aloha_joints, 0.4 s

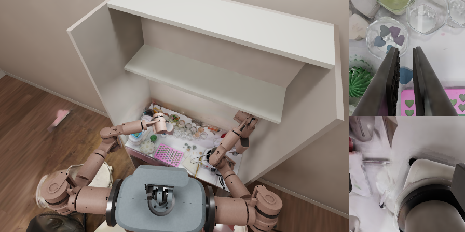R joints 150 -106 -53 -82 132 -123 -128, 422 -420 131, 0 1 -100, -100 2 0, 82. L joints 13 101 -4 -61 -64 81 -52, 522 46 93, 22 -8 -97, -35 -94 0, 10. Camera -103 -38 1274, 54 2 -84, 7 -100 2
[0.233, 1.762, -0.068, -1.069, -1.125, 1.409, -0.916, 0.12, 2.625, -1.849, -0.922, -1.437, 2.301, -2.145, -2.241, 1.00]

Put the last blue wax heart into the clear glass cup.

[0.205, 1.728, -0.093, -1.064, -1.150, 1.421, -0.873, 0.06, 2.625, -1.849, -0.922, -1.437, 2.301, -2.145, -2.241, 1.00]
